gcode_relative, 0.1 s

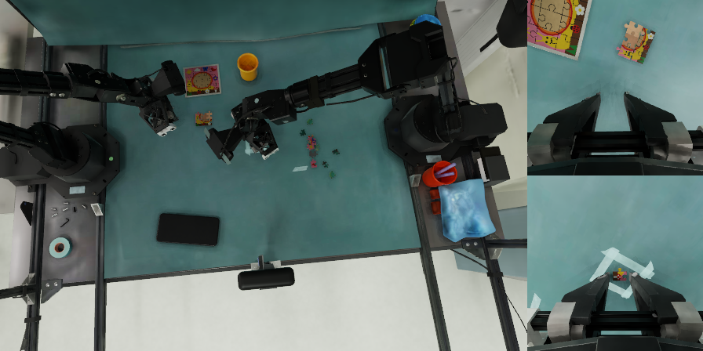R 17 -7 13, 0 -1 -100, 87 50 0, 25. L 108 219 39, 10 -29 -95, -94 -34 0, 30. Camera -271 -8 861, 21 -1 -98, -10 -100 -1

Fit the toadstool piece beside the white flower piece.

T1 G91 G1 X0.5 Y0.2 Z0.5 A0.0 B0.0 C0.0 S32.3
T2 G91 G1 X0.0 Y0.0 Z0.0 A0.0 B0.0 C0.0 S30.8
